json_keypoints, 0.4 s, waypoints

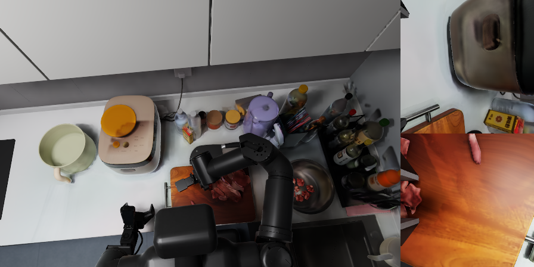R 330 -66 61, 0 1 -100, 94 34 0, 47. L 256 229 110, 81 -12 -57, -15 -99 -1, 107. Camera 65 -45 1342, 38 -3 -93, -10 -99 -1
{"right": {"points": [330.5, -67.0, 181.2, 298.8, -77.8, 61.1, 362.1, -54.8, 61.3]}, "left": {"points": [158.3, 242.9, 178.7, 246.3, 166.4, 109.5, 265.2, 291.5, 110.8]}}

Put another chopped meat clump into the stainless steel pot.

{"right": {"points": [329.7, -66.5, 159.9, 297.9, -78.9, 40.0, 361.4, -54.7, 39.9]}}
